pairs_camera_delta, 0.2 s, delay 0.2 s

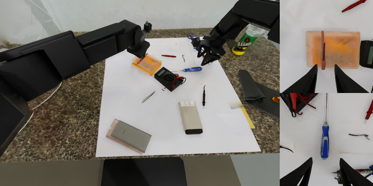R 297 -161 599, -20 50 84, -10 -86 49, 52. L 3 -184 603, 22 21 95, 80 52 -30, 31. Base. Camera 516, 0 -50 -87

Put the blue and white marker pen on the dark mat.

R: position x=+0 y=+1 z=+0 rotation rx=-0.1 ry=+0.0 rz=-0.1 grip=+1 | L: position x=+0 y=-5 z=-3 rotation rx=+0.4 ry=+0.0 rz=-0.1 grip=+1 | base forward=+0 left=+0 turn_left=+0.0
